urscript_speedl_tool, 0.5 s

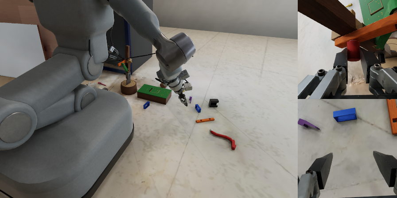R 237 648 936, 45 85 27, 18 21 -96, 62. L -191 492 1266, 83 56 5, -38 63 -68, 17. Camera 755, 0 56 83, 100 0 0

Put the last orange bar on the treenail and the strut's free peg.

speedl(in_tool([0.058, 0.081, 0.061, -0.13, 0.24, -0.16]), a=5) # right
rq_move(96) # right
speedl(in_tool([0.000, 0.000, 0.000, 0.00, 0.00, 0.00]), a=5) # left
rq_move(255) # left
